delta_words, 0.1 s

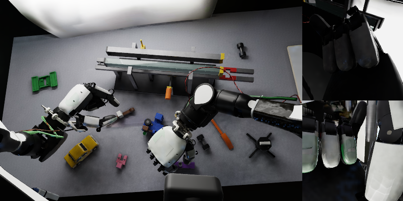R 1 803 38, 41 49 -77, 88 2 47, 21, tips 48 96 68, 50 51 73, 23 76 8, 36 74 -7, 49 74 -22. L -184 716 189, 98 10 -17, 18 -12 98, 24, tips 27 -104 63, 26 -54 66, 13 -81 3, 28 -79 -10, 44 -78 -23. Camera 852, -10 95 29, 99 11 0

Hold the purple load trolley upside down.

R left 3 up 12 away 8 tipaway 0 open 7t500500500i500500500 L right 0 open 6t500500500i500499500r500500500
